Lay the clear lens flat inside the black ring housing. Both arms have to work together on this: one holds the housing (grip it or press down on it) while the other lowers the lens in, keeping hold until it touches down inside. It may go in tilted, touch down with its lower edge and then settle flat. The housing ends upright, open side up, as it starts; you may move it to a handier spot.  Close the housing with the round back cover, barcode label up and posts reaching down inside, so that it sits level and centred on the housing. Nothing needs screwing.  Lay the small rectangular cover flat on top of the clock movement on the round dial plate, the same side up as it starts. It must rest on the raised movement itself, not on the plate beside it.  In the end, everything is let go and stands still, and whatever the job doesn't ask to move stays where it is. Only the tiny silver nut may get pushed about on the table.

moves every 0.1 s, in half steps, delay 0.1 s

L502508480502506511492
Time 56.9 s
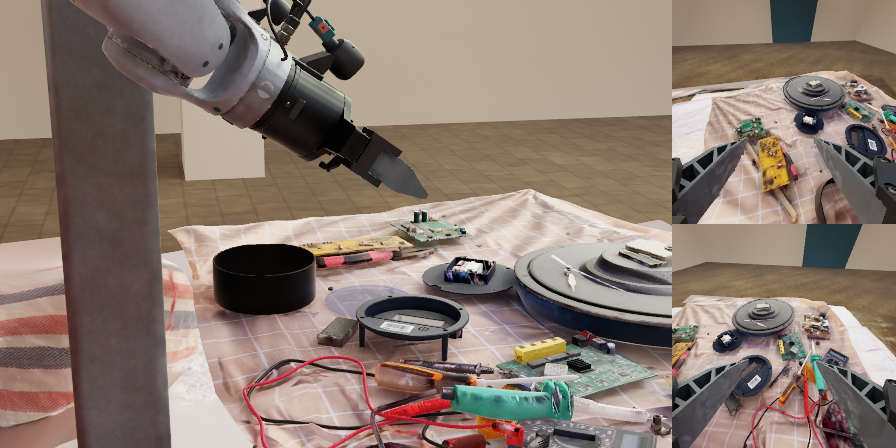C517 R516560468577558527533500406082e439470399 L496560562581558502502500400083e390472587

L503516462504512521492
L513524423509522538495
L517536393512530555500
L529530371511532557500
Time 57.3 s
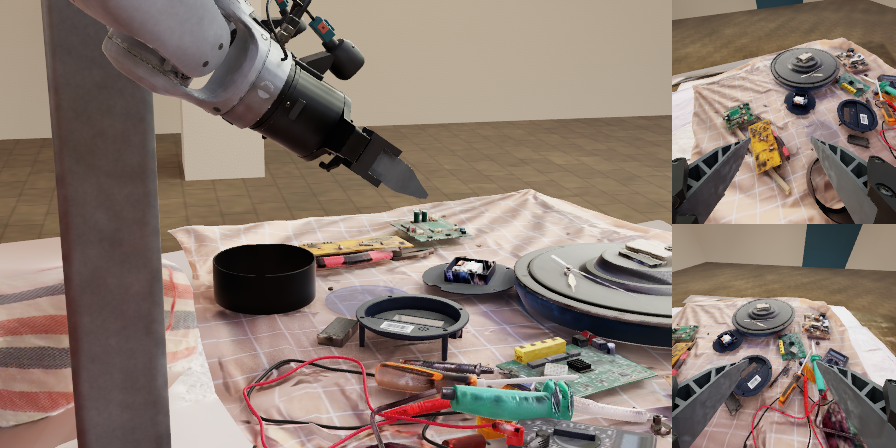C517 R516560468577558527533500406082e439470399 L495568549558581496486506401075e399479584

L533530370513534560500
L535536362511534557500
L537542361510532555500
L521564380511528537500e731510486
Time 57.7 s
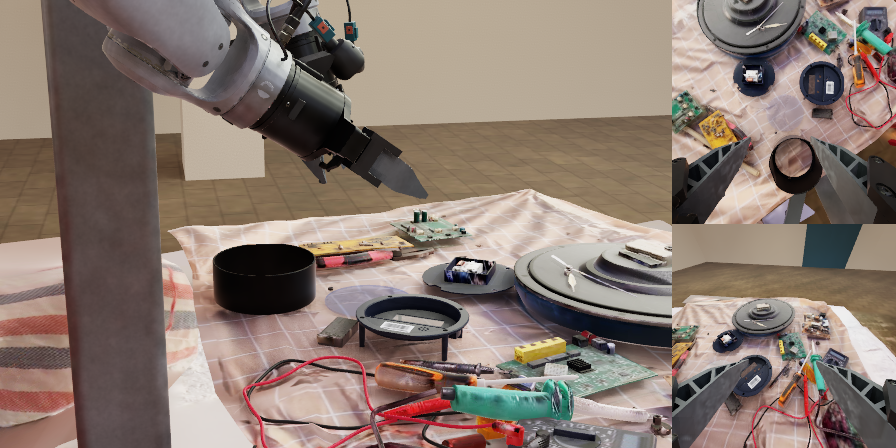C517 R516560468577558527533500406082e439470399 L497575523522597491466500406075e424492575

L517580389510522520500e681504451
L519582410505510495500e599504440
L505578420495500483500
L493558444494498487500
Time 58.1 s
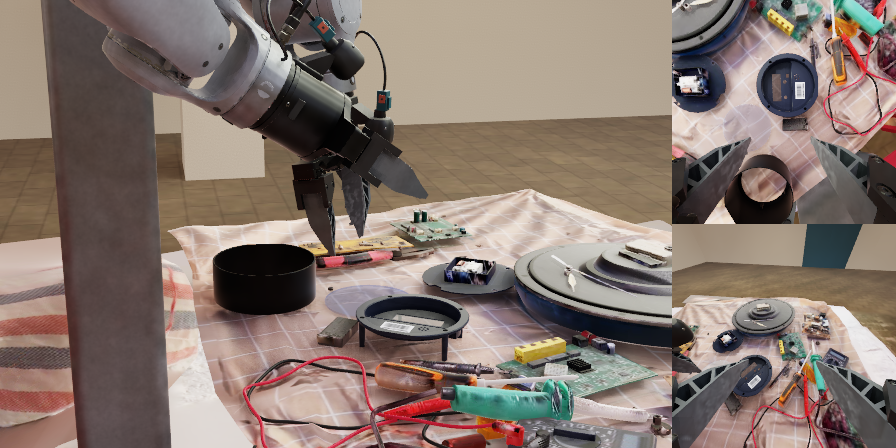C517 R516560468577558527533500406082e439470399 L501591502520598491460500408075e448494568

L489538461498498491500
L494520480
L492508490
L500500500
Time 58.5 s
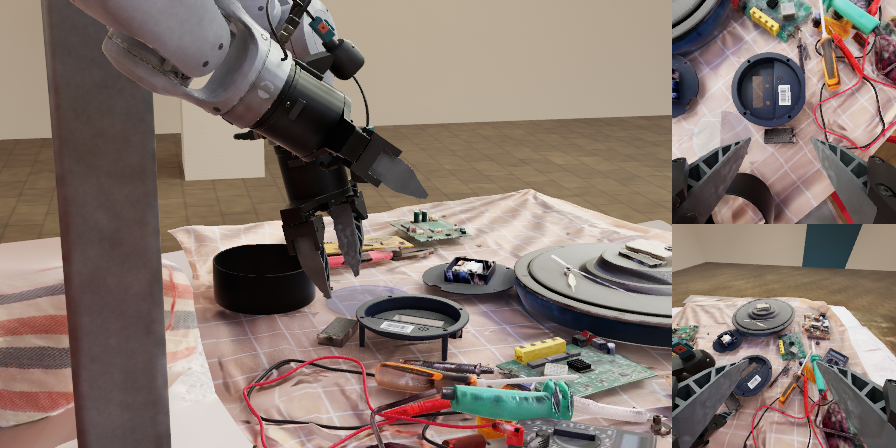C517 R516560468577558527533500406082e439470399 L499596498524597490461501408075e448495562

hold
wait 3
L500510502
L500522502
L499536504500504500500
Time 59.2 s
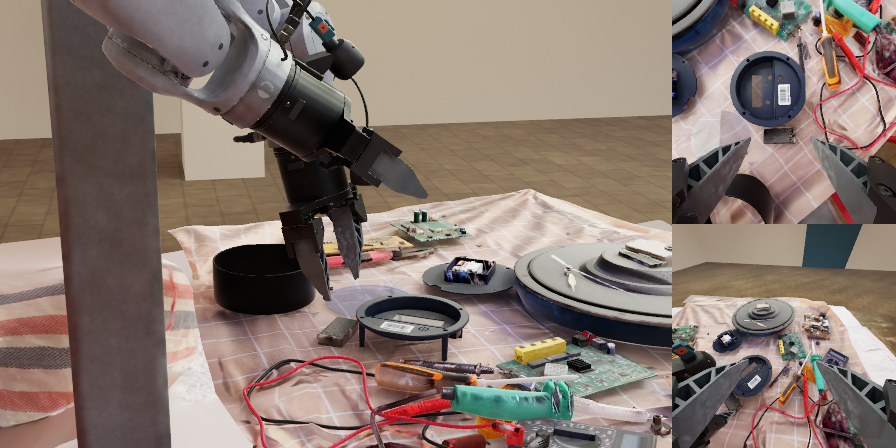C517 R516560468577558527533500406082e439470399 L499598498524597490461500408075e449495561

L501544504
L503542507
L504536503
L504524501
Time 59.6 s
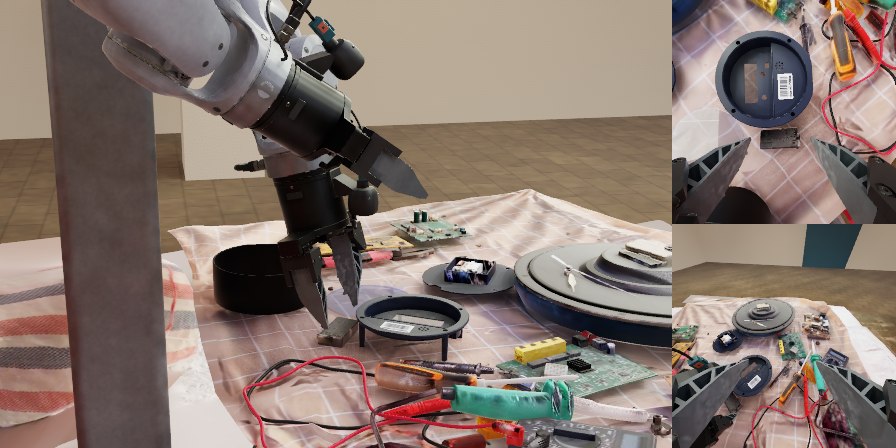C517 R516560468577558527533500406082e439470399 L499607498524597489459500409075e451495558

L502516500
L502508500500500500460
L502502500500500500460
L504500501500500500460
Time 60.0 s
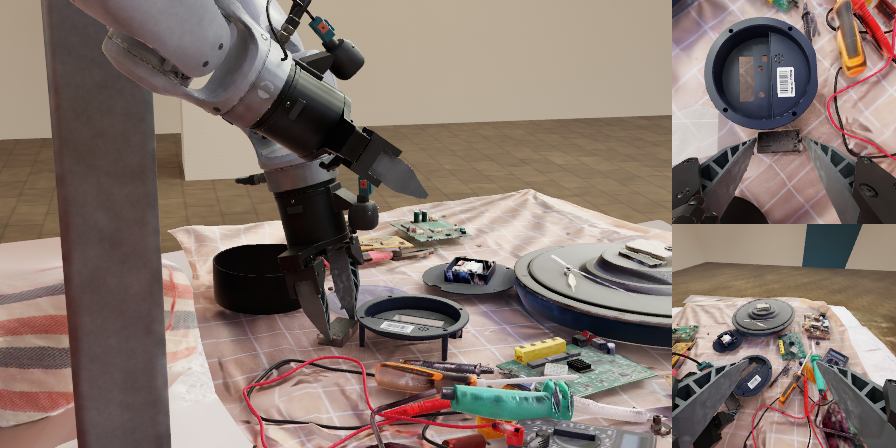C517 R516560468577558527533500406082e439470399 L499609498524597489459500409054e451495556

L502500500500500500460
L502500500500500500460
L502500500500500500460
L502488500
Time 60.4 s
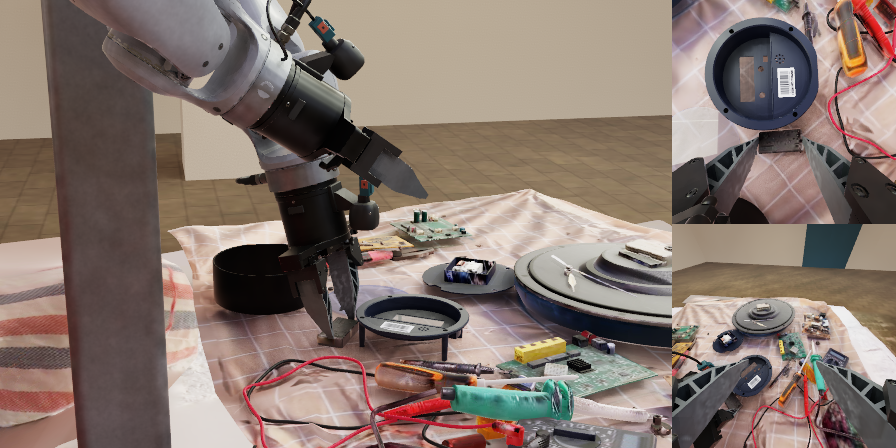C517 R516560468577558527533500406082e439470399 L499609498524597489459500409054e451495556

L500476500
L502452502
L501434504
L519440516498496500490
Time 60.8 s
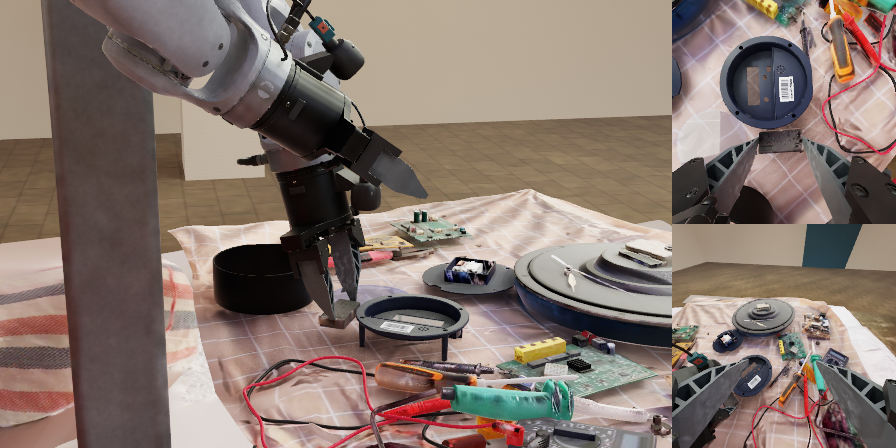C517 R516560468577558527533500406082e439470399 L500600499524597490459501409054e451495561

L535454531498492500490
L560476558500488500490
L578492570500484498490
L590500585502482498490
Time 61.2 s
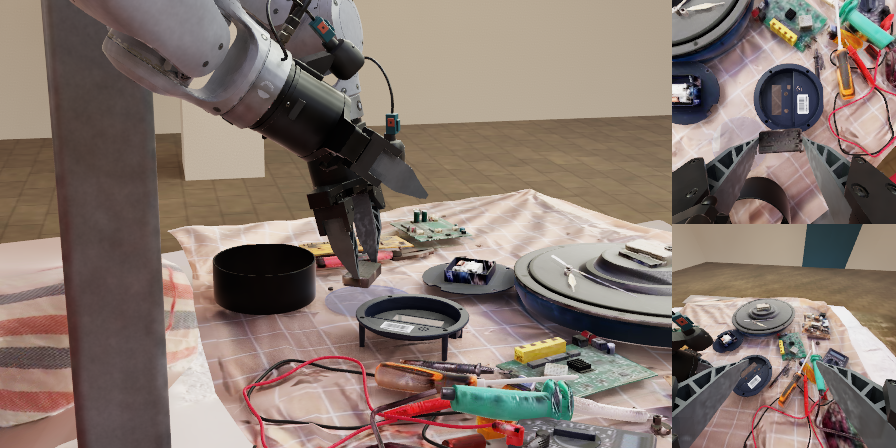C517 R516560468577558527533500406082e439470399 L510594508524597491465500406054e452493567

L591500587502482500490
L591498587502482500490
L588500582502482498490
L581500577500484498490
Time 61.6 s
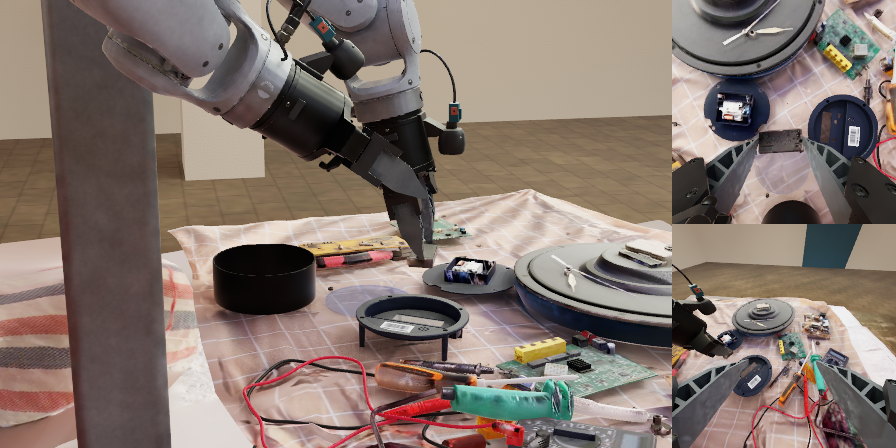C517 R516560468577558527533500406082e439470399 L527594524525597495477500403054e460490569

L576498570500484500490
L557498552502488500490
L541498532500492498490
L518500514
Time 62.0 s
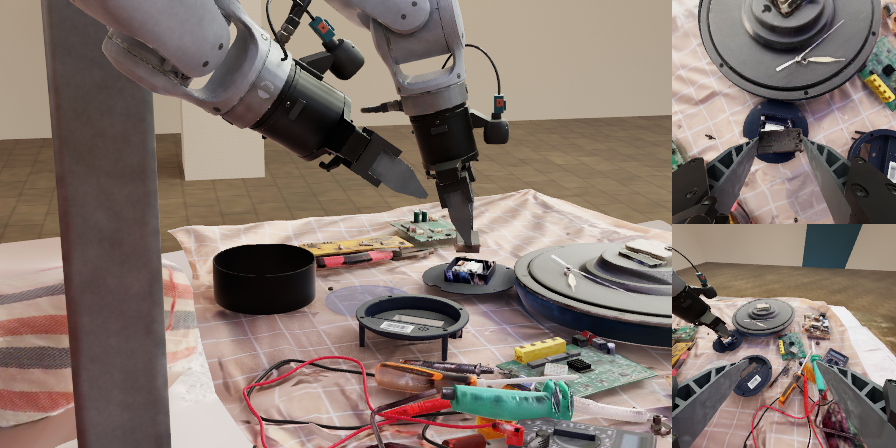C517 R516560468577558527533500406082e439470399 L539594534526597496485500401054e466487569

L507498507
hold
hold
hold
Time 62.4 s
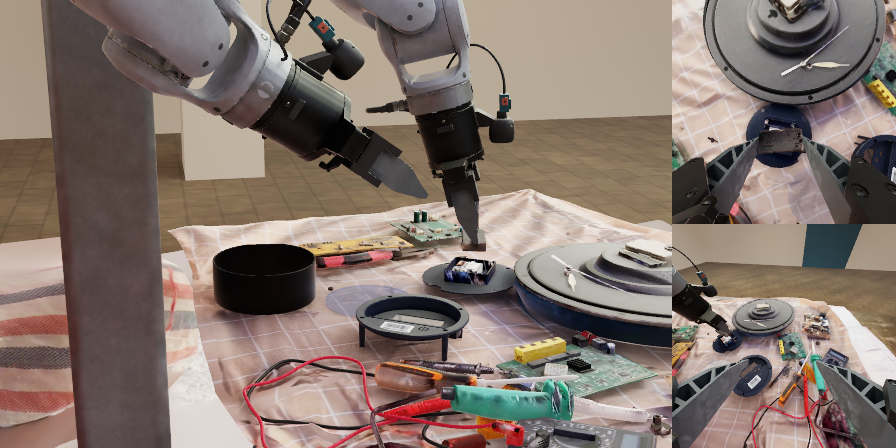C517 R516560468577558527533500406082e439470399 L540594535526596496486500401054e467487568

hold
L500508502
L499516504
L499526504
L502530502
L500526502
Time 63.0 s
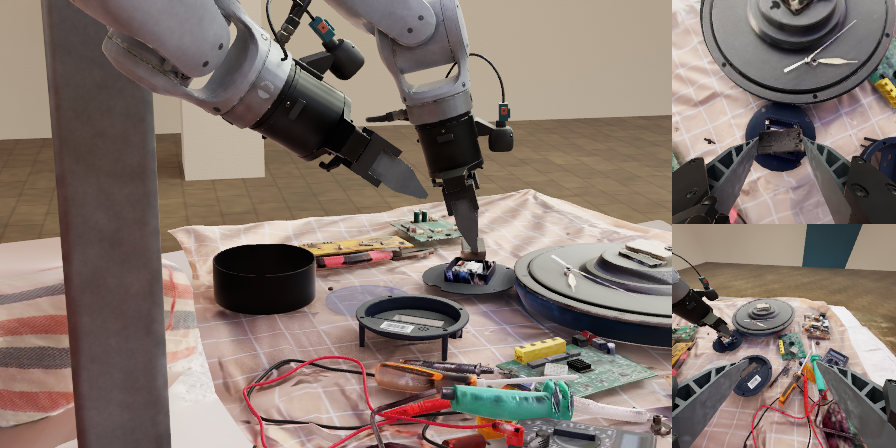C517 R516560468577558527533500406082e439470399 L540599536526596496486500401054e468487565

L500520500
L500512500
L500506500
L502502500500500500516
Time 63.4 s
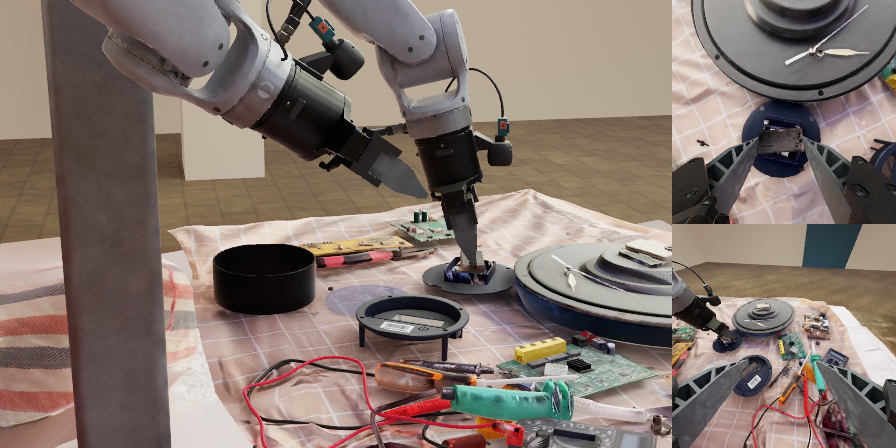C517 R516560468577558527533500406082e439470399 L540602536526596497486500401054e470486562

L500500498500500500516
L500494498500502500513
L500490498
R499510518507506507462 L491470506
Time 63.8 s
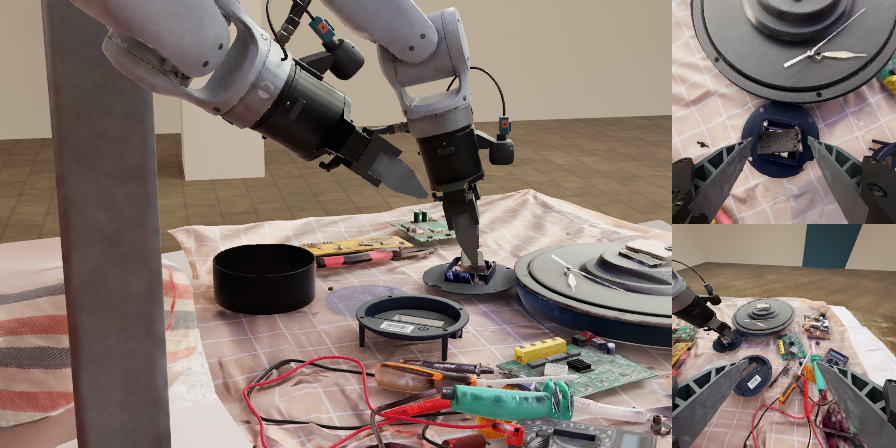C517 R516560468577558527533500406082e439471400 L540600536526596496485500401068e468486565

R499522535513510517462 L480450510
R500540573526520532476 L452452527500502498500
R501556600537530542495 L429462539
R503560621542534545500 L398476556500504498500
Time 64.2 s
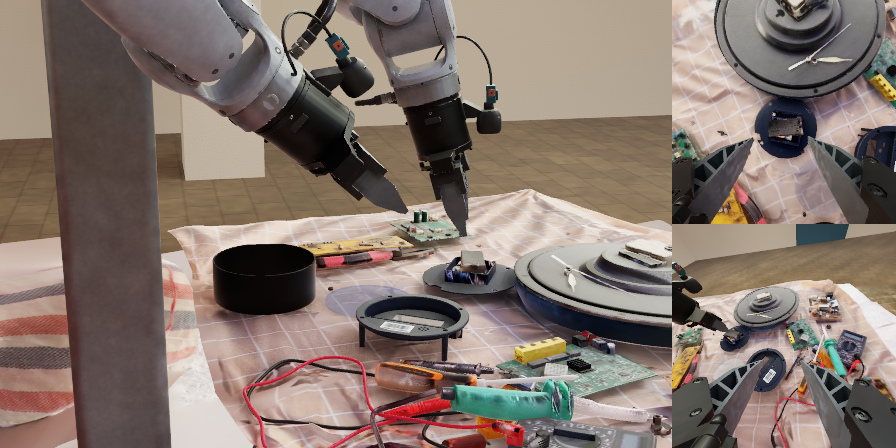C517 R514569480565571527517522404045e439478408 L532591541527596497485502401068e458486578

R507562624544534547500 L388478564501504496500
R507558620542534547500 L382486553501504496460
R509556614540534544500 L388488533501504496460
R506558615540532544500 L383498496502506498473
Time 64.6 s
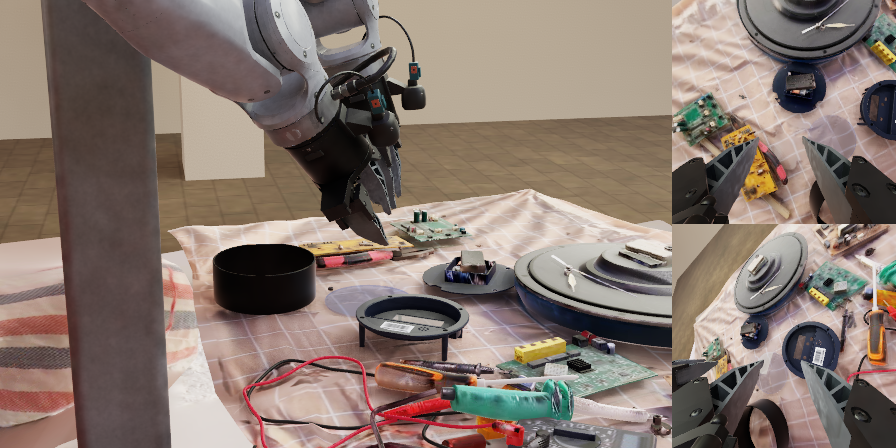C517 R513583503546581536481549415045e440491428 L511586551531595497482503402035e441483593

R506562617538532544500 L373508469502506498492
R510560606528522532500 L375512449500506498500
R512558594519514520500 L381512451500506498500e436502494
R510544563508508510500 L410510460e449504490
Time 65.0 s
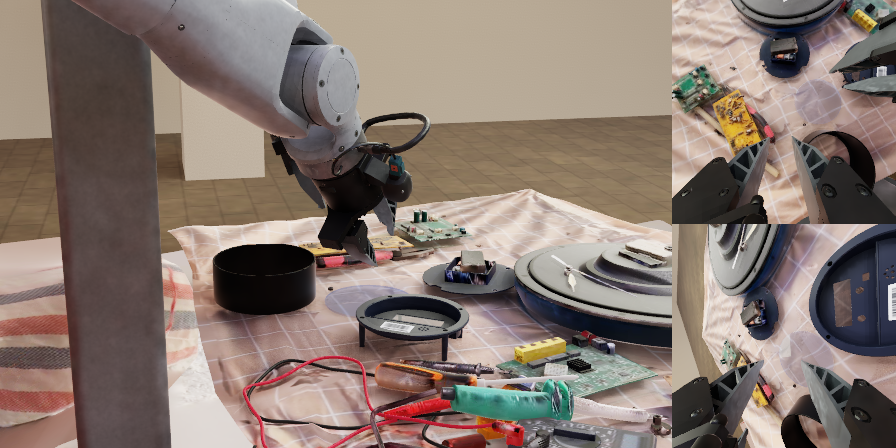C517 R513596524532582547455557431045e446497446 L489588544535594498478506403027e429482597

R508526542 L432510473
R506512520 L472502488
R502502509 L487502493
L496500497
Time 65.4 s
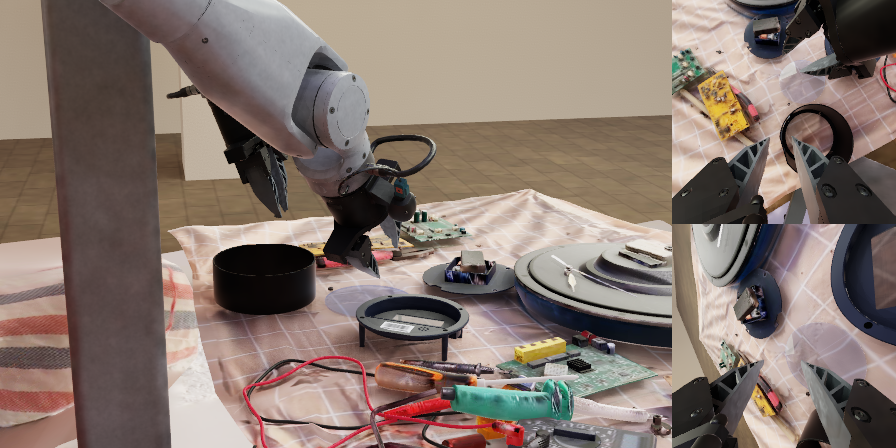C517 R514600529532582548453557433045e450498454 L481589541534594497478505403027e423482596

L496500497
L496502497
L496502497
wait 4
L500508502
L499516504
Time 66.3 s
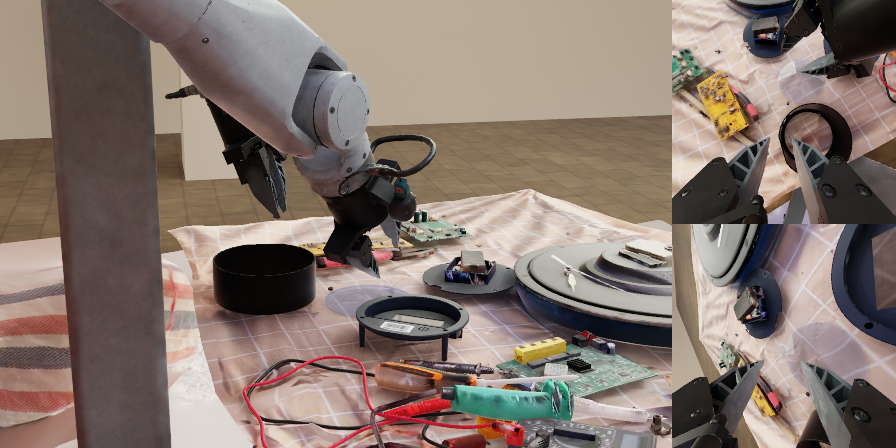C517 R514600529532582548453557433045e450498454 L481589540534594497478505403027e424482595

L501532504
L503542505
L503544505
L503542505
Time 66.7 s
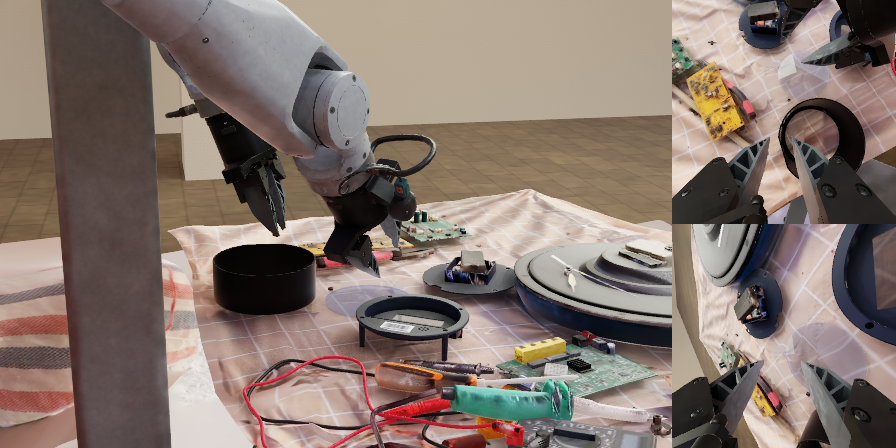C517 R514600529532582548453557433045e450498454 L480597541534594497478505403027e425484593

L504528503
L504516501
L504508499
hold
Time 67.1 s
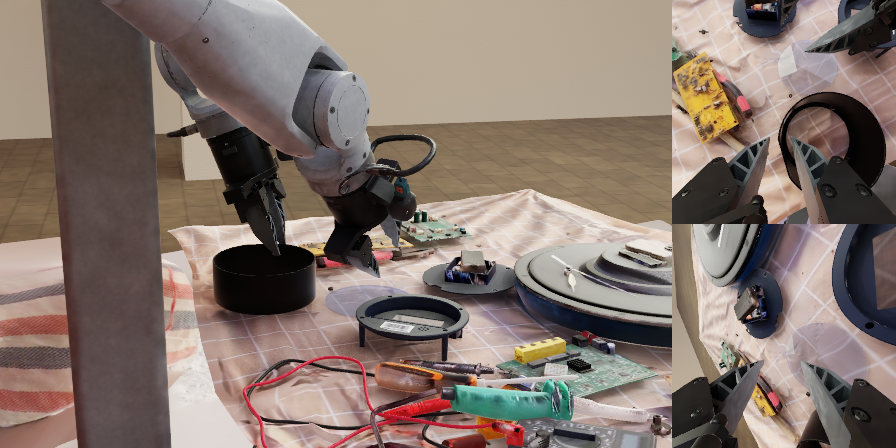C517 R514600529532582548453557433045e450498454 L480601541534594497478505403027e426486590

L504500501500502498473
L504498501500502498473
L502498502500500500488
hold
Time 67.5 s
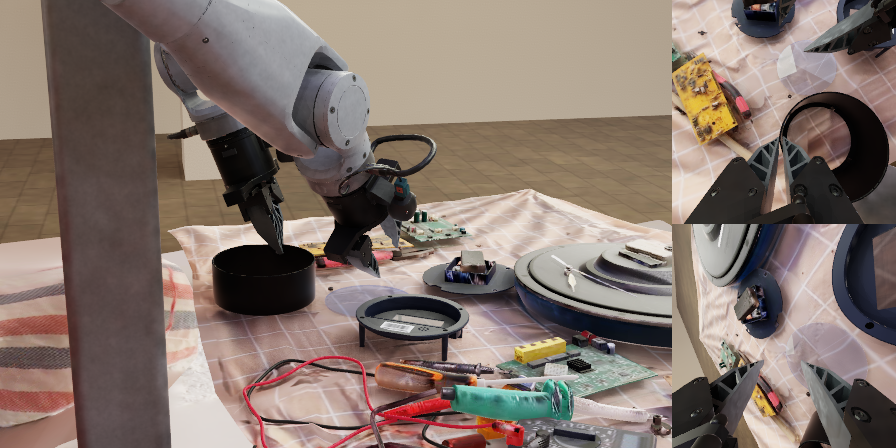C517 R514600529532582548453557433045e450498454 L480601541534594497478505403004e426486590

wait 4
L498500508
L495500513
R502510502 L490500529
R501520504 L488500539
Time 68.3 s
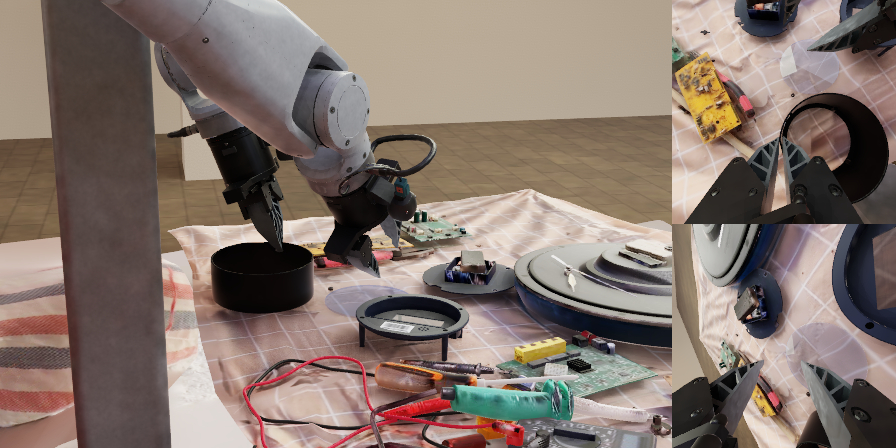C517 R515600529532582548454558433045e451498455 L480601544534594497477505403004e425485592

R501532506 L487500534
R503538507 L490500522
R502530502 L494500511
R498518500 L495502505
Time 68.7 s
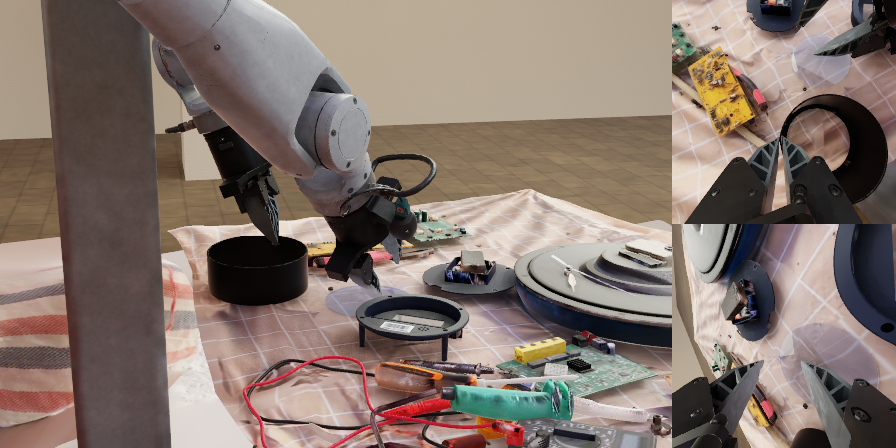C517 R515606530532581548454558433045e454498459 L479601549534594497477505403004e425483595

R480510486 L498502502
R463510470
R446510455
R439510447
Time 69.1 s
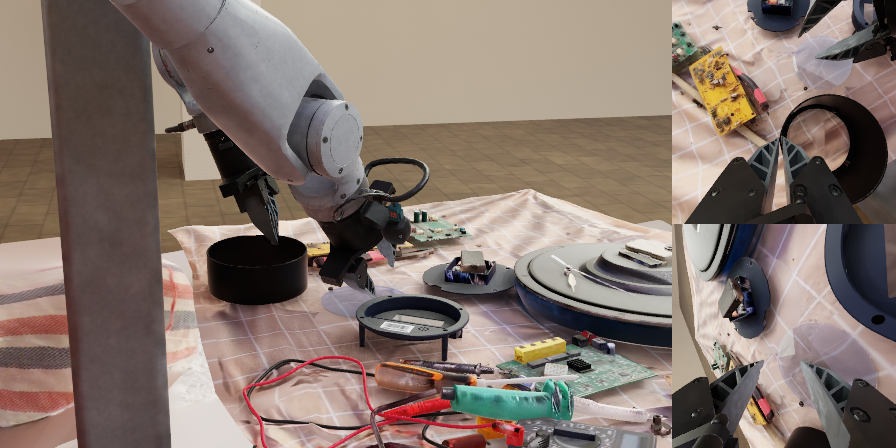C517 R511606528533581549454559433044e451498456 L479601549534594497477505403004e424483595

R437510445
R440510444
R440510440
R441510438
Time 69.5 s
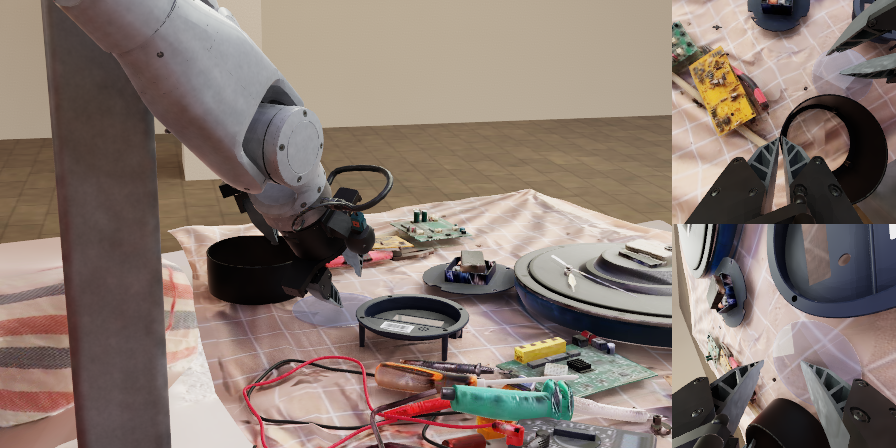C517 R501606519533581549454559433044e443497448 L479601549534594497477505403004e424483595

R441510436
R442510434
R440510431
R438510431
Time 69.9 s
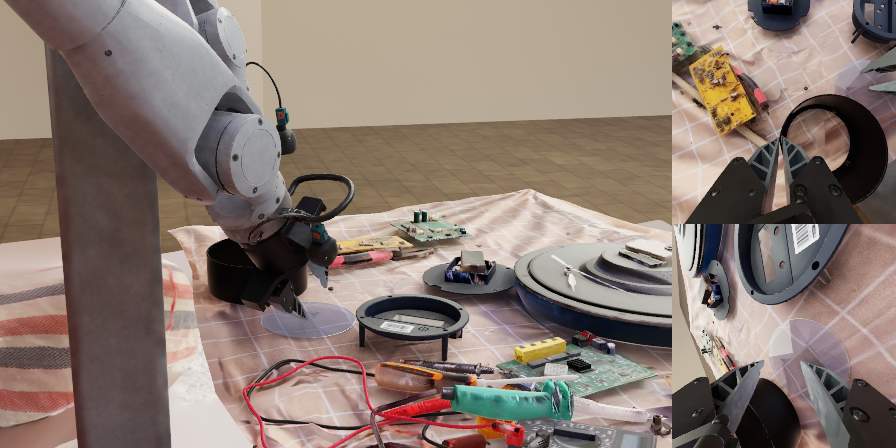C517 R491606509533581549455559433044e435495439 L479601549534594497478505403004e424483595

R438510429
R438510429
R443510434
R447510439
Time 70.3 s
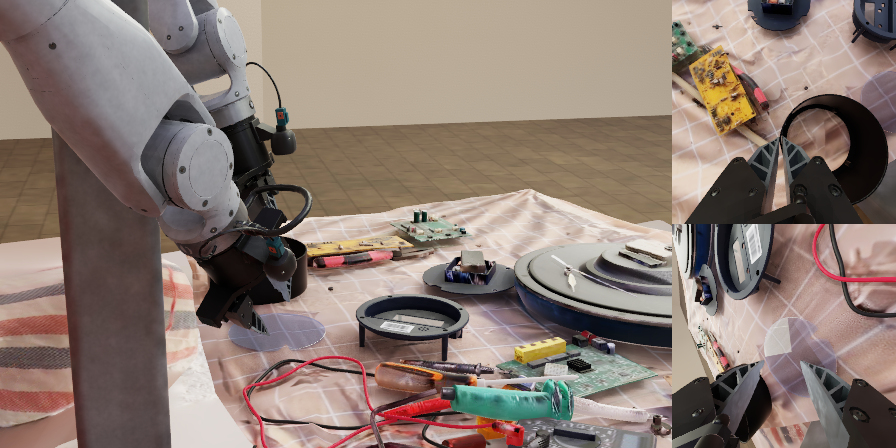C517 R481606498533580549455559434044e429491432 L478601549534594497478505403004e424483595

R464502456
R479494472
R479482473503508496496
R471474470510514490495
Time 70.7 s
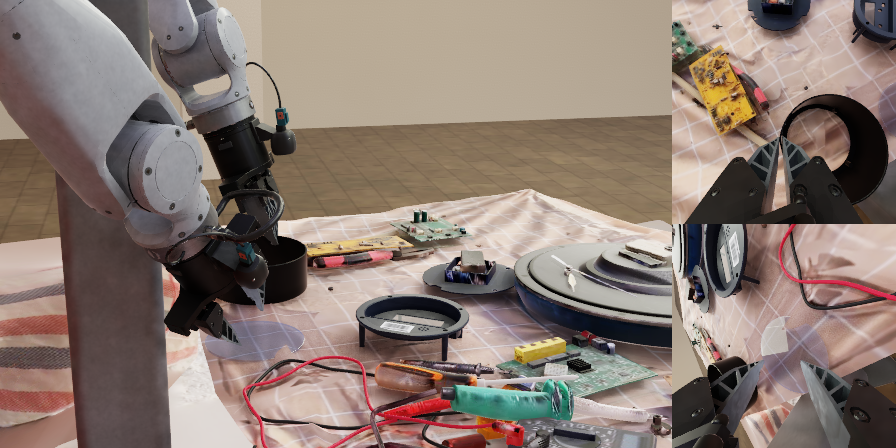C517 R477604493535580549454560435043e425488429 L478601549534594497478505403004e424483595

R440490450517524485500
R429502435522534480500
R426514441516528489500
R445512459511520494500
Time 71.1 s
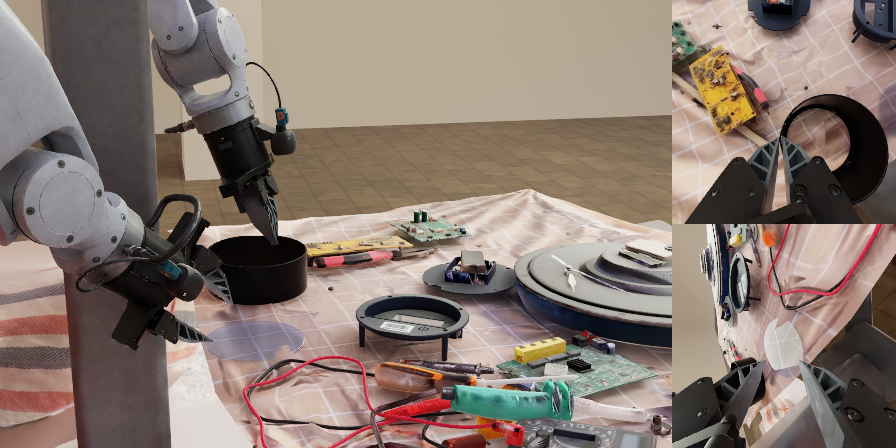C517 R466602483554567551452574453040e419485429 L478601549534594497478505403004e424483595

R478506479507512495500
R492506490
R503502496
R501502494
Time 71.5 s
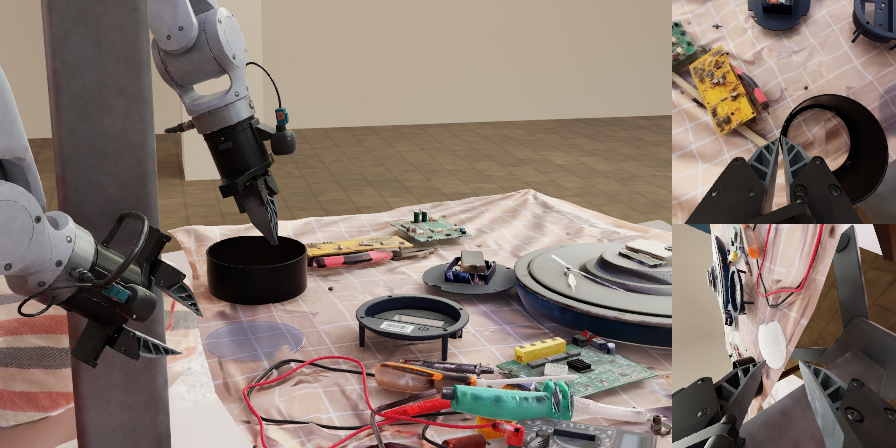C517 R463603481558564551452577458040e417486432 L478601549534594497478505403004e424483595

R501502496
hold
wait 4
R512500512495496503505
R526498525493490507505
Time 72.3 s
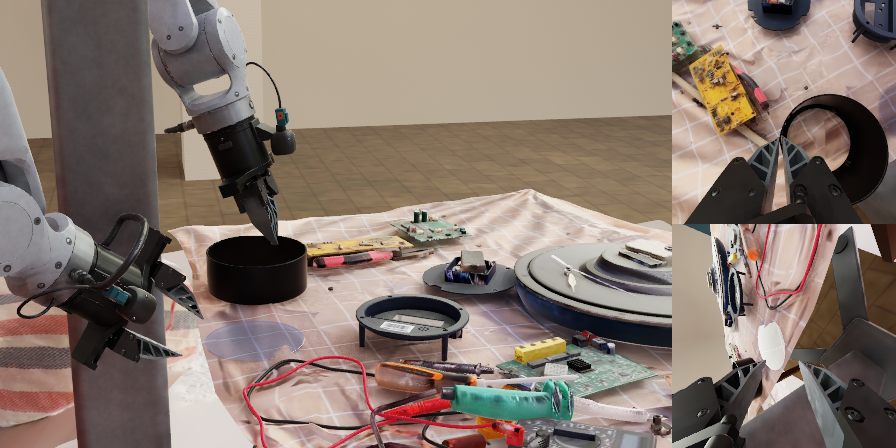C517 R463604481557566549450575457041e418486432 L478601549534594497478505403004e424483595

R548492546490482510500
R560492558485478513500
R574486569484476511500
R574488571486474511500
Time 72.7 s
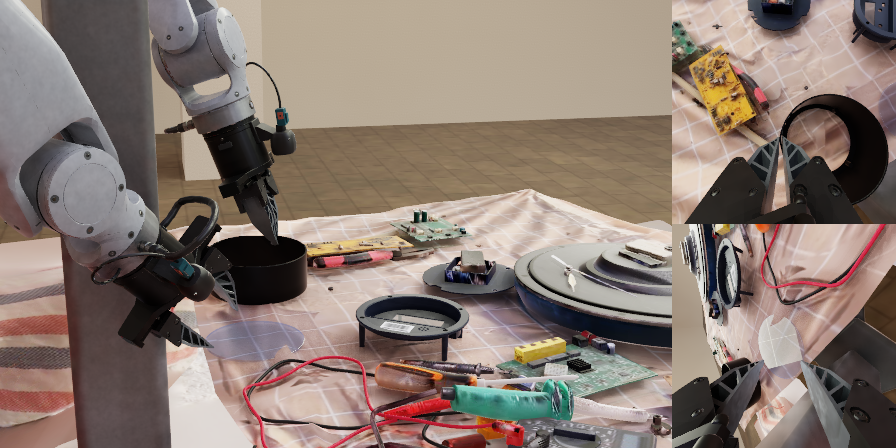C517 R473603491542577548450564442044e422487430 L478601549534594497478505403004e424483595

R564496559488480508500
R554506545491486504500
R525516527495492503500
R510524512
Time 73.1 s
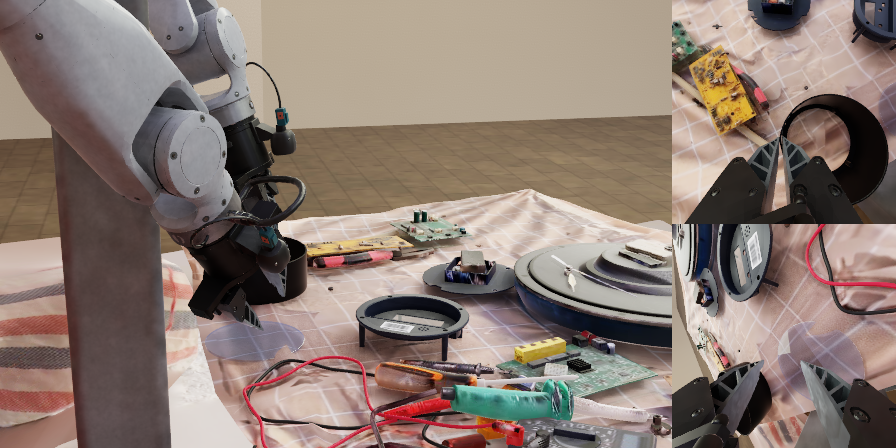C517 R484604500533582547454558433044e429491432 L478601549534594497478505403004e424483595

R494520501
R492510500
R478508486
R466508473
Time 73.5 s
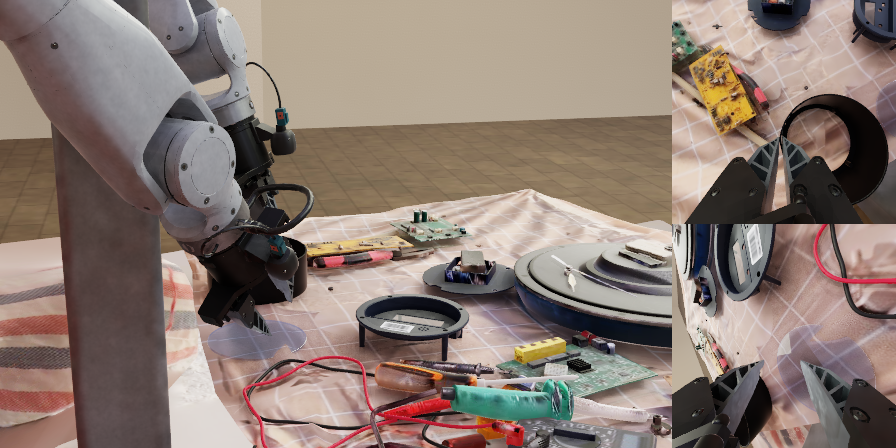C517 R484606501534581548454559433044e430492433 L478601549534594497478505403004e424483595

R464508465
R471508460
R480494468
R486482477498500502500
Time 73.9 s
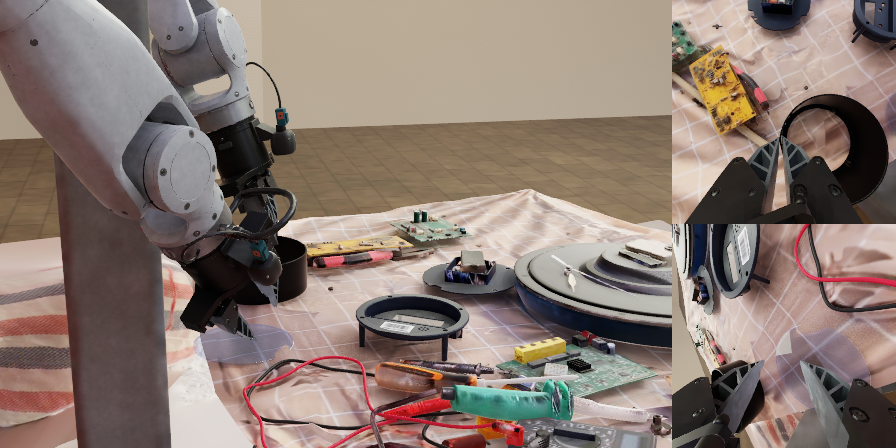C517 R479606495533582547454558433044e427489431 L478601549534594497478505403004e424483595

R470478474507510493496
R455484461514518489495
R424500440517524487500
R420506431520530483500
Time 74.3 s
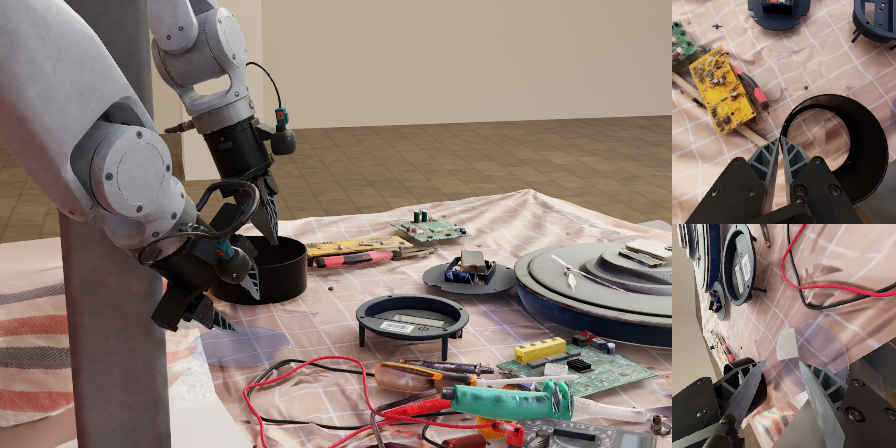C517 R474601489547572551453569445040e421486429 L478601549534594497478505403004e424483595

R423512444514524489500
R442512460509518494500
R475506483505510497500
R491504494
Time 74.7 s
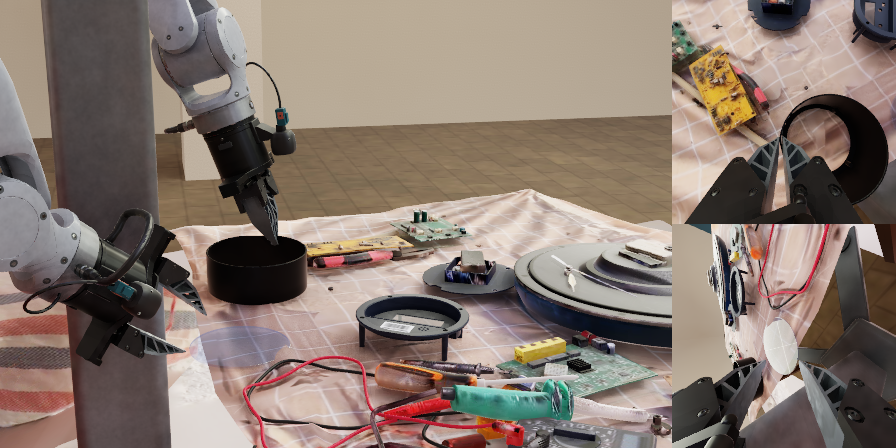C517 R462603480558564550451576458040e417485432 L478601549534594497478505403004e424483595

hold
hold
hold
hold
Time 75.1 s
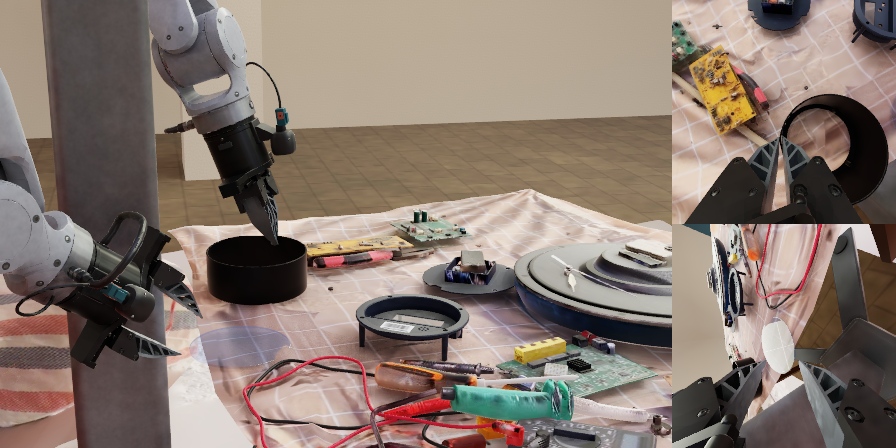C517 R463603481558564550451577458040e418486433 L478601549534594497478505403004e424483595

R502510500
R504518503
R512524512
R518530522
R523524527
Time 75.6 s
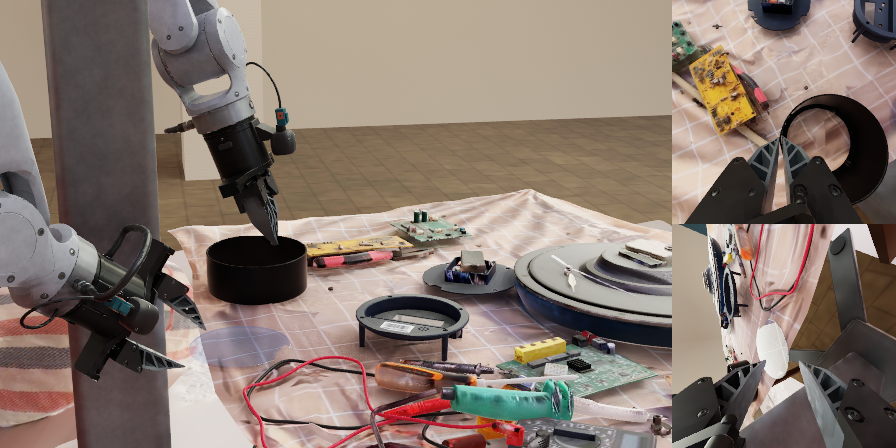C517 R464608481558565549451576458040e421489436 L478601549534594497478505403004e424483595

R527514530
R524508525
R518506522
R510496514
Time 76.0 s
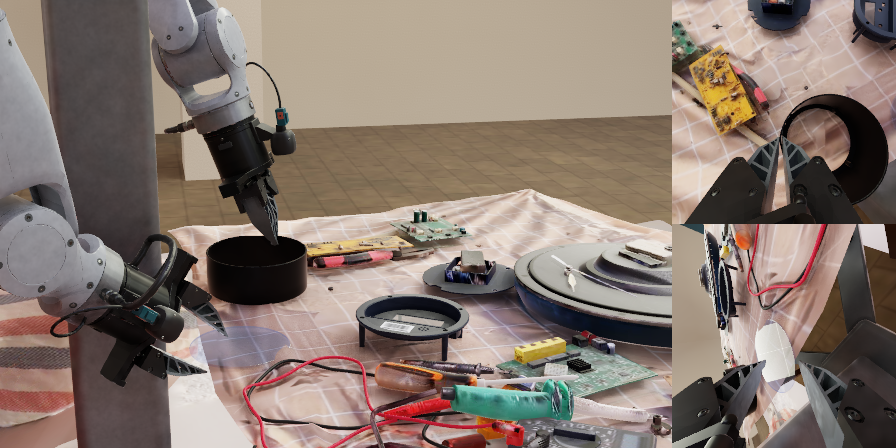C517 R469610485559564549451576458040e424491440 L478601549534594497478505403004e424483595

R502486509
R496482501502498500494
R494482499500498500494
R496486499500498500488
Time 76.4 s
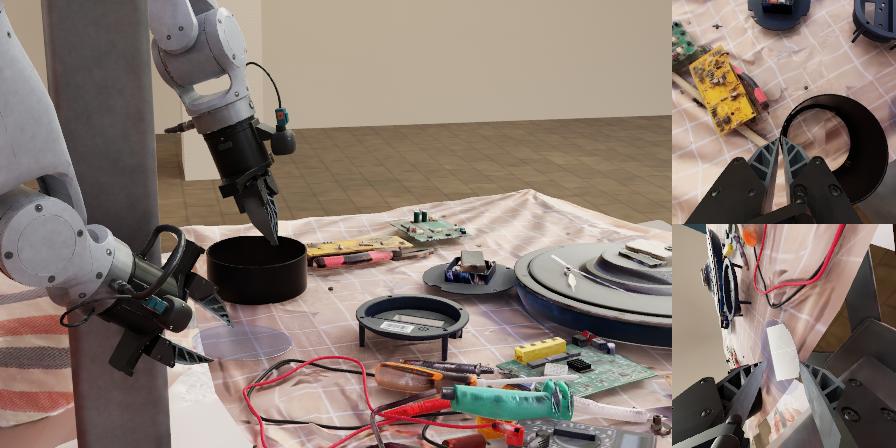C517 R470607487558564550451577458035e423490438 L478601549534594497478505403004e424483595

R496488501500498500488
R496492499500500502488
R498494500500500500488
R498498500500500500488
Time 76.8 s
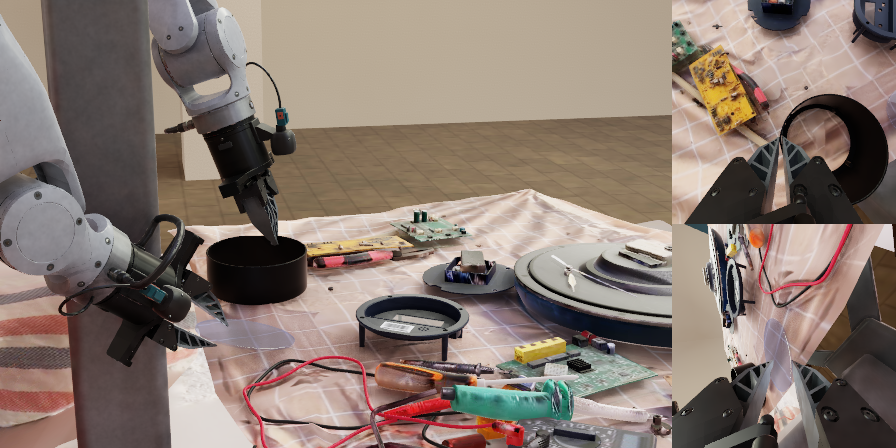C517 R469605487558564550451577458017e421489436 L478601549534594497478505403004e424483595

R498500498500500500491
R498500498500500500493
R498500500500500500495
R498500500500500500495
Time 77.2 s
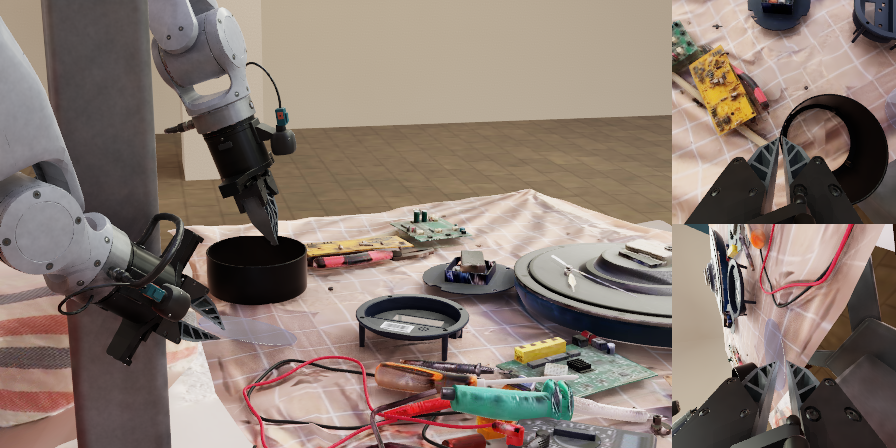C517 R470605487558564550451577458008e420489436 L478601549534594497478505403004e424483595

R498500500500500500495
R502496502500500500504
R506490503
R511478508
R514468511
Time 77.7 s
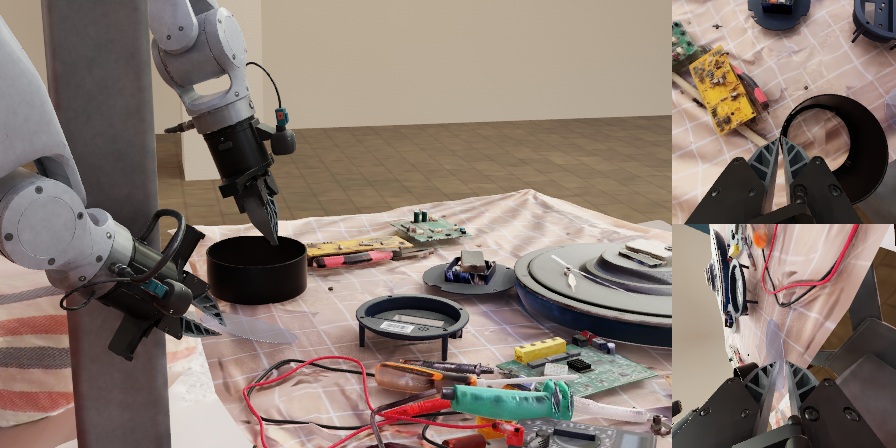C517 R471603488558564550451576458007e419487434 L478601549534594497478505403004e424483595

R516462513
R518462514500498500504
R516456513500490500500
R512448512502482498504
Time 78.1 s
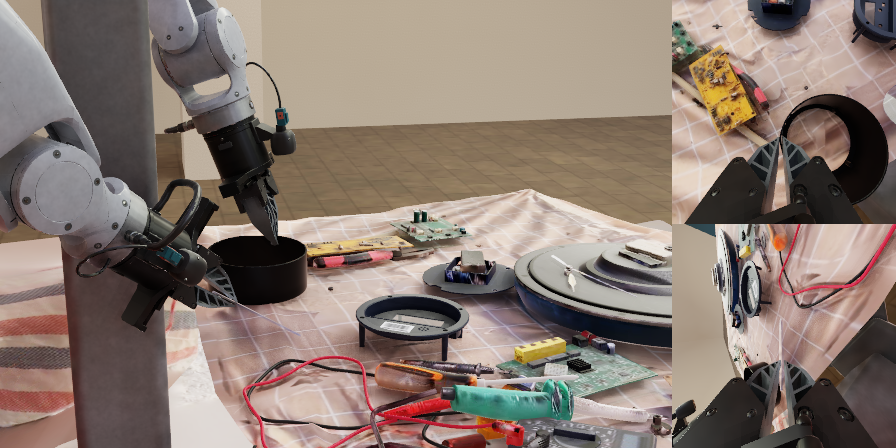C517 R474595490556565551452576457002e417483428 L478601549534594497478505403004e424483595

R502440509505462497500
R495434505505446497500
R497448518503440496500
R496460540503440496500
